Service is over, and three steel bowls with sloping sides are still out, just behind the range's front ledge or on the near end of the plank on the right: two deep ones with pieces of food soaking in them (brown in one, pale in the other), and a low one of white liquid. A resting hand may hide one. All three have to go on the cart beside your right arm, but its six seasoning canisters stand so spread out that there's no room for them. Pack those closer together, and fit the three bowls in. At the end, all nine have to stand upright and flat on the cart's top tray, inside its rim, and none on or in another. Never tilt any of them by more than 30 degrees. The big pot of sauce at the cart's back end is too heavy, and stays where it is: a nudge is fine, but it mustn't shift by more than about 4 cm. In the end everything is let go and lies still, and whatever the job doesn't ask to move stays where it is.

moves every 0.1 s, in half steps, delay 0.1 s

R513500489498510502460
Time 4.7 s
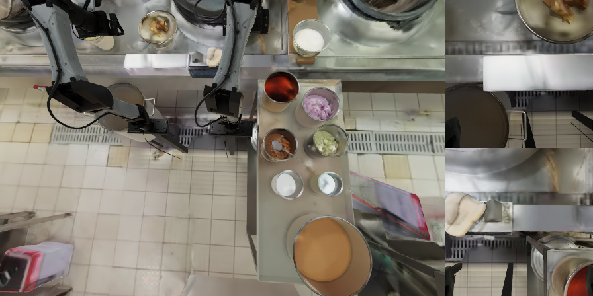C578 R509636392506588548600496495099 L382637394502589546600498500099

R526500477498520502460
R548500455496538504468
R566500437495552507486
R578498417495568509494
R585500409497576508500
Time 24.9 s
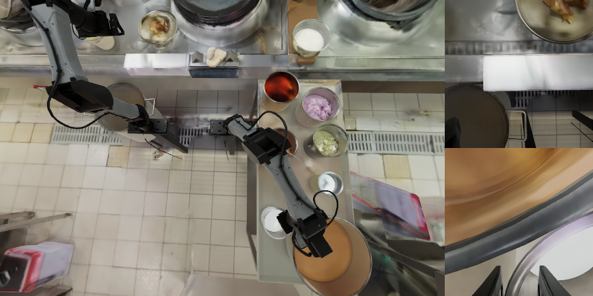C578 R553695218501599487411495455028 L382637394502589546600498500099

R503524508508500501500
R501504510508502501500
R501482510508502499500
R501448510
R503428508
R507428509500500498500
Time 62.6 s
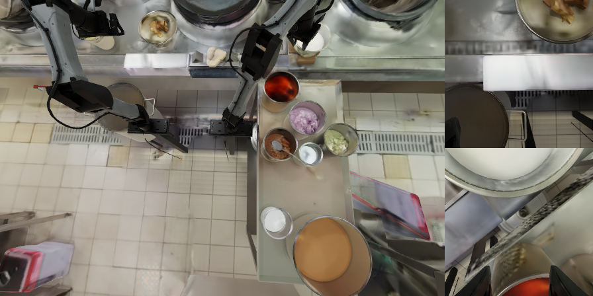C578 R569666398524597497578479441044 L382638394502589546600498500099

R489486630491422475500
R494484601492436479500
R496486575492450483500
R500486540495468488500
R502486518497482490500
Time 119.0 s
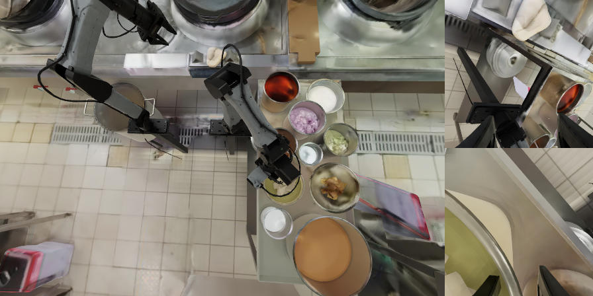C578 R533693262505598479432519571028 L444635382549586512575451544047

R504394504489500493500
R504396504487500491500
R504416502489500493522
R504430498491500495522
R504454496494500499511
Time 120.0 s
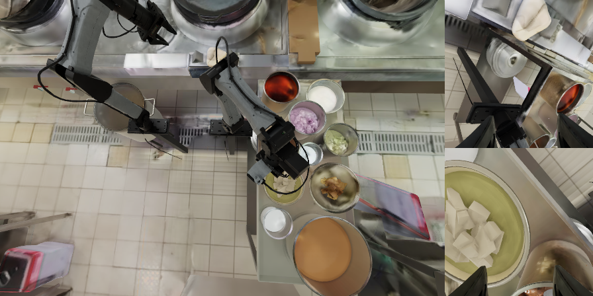C578 R532673264508597475432523570050 L444635382549586512575451545047

R502488496
R500492498
hold
hold
hold
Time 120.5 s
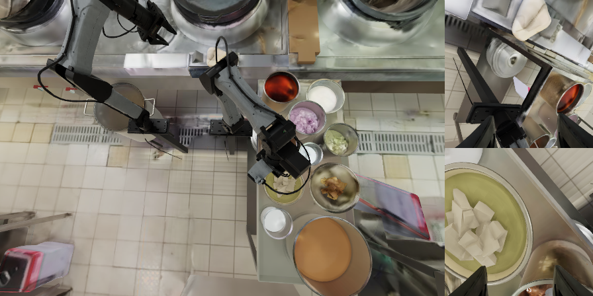C578 R533672264508596474432524569050 L444635382549586512575451545047

hold
hold
hold
hold
hold
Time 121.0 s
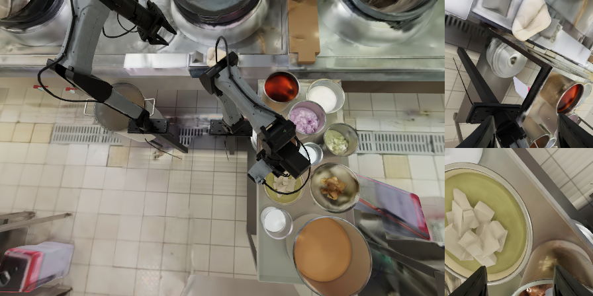C578 R533671264508596474432524569050 L444635382549586512575451545047

hold
hold
hold
hold
hold
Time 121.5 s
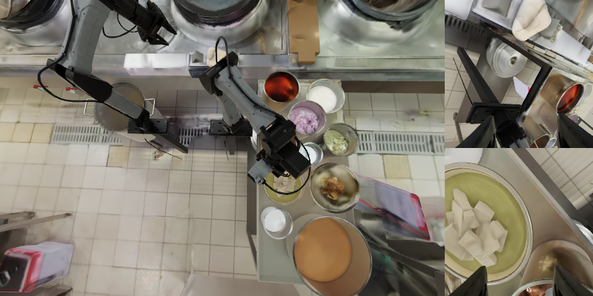C578 R533671264508596474432524569050 L444635382549586512575451545047

done
